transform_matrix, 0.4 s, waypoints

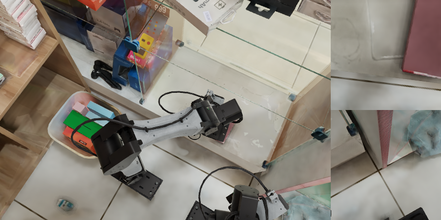R 92 -215 172, 53 -27 -81, -45 -89 1, 98. L 257 35 106, 29 6 -95, 18 -98 -1, 97. Camera -73 -11 1065, 30 18 -94, 51 -86 0
right matrix: 0.724 -0.446 0.526 0.092 -0.355 -0.895 -0.270 -0.215 0.591 0.008 -0.806 0.172; gripper: 0.098
left matrix: 0.940 0.179 0.290 0.257 0.168 -0.984 0.062 0.035 0.297 -0.009 -0.955 0.106; gripper: 0.097

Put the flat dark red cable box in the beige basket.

right matrix: 0.727 -0.435 0.531 0.092 -0.350 -0.900 -0.258 -0.215 0.591 0.002 -0.807 0.171
left matrix: 0.972 -0.137 0.191 0.283 -0.136 -0.991 -0.022 -0.022 0.192 -0.004 -0.981 0.084; gripper: 0.098
